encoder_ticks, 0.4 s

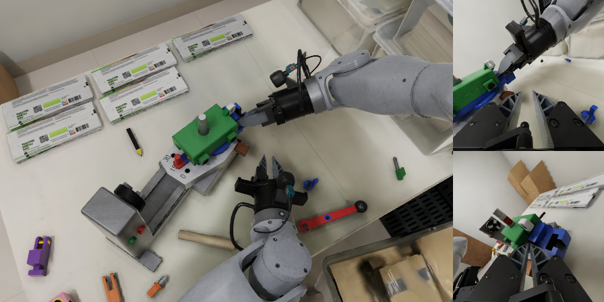R joints -12 -41 -41 -55 113 3 66, 480 -200 112, 25 90 -35, 64 -43 -64, 1. L joints 60 -85 -2 -88 -36 21 55, 385 -215 85, 83 -44 -33, -53 -80 -28, 18. Camera 117 23 809, 41 -21 -89, -47 -89 0
1916,1580,1578,1418,3328,2079,2803,1,2734,1079,2028,1043,1635,2282,2670,18

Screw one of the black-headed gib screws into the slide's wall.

1915,1591,1574,1432,3323,2079,2826,1,2734,1079,2028,1043,1635,2282,2670,19
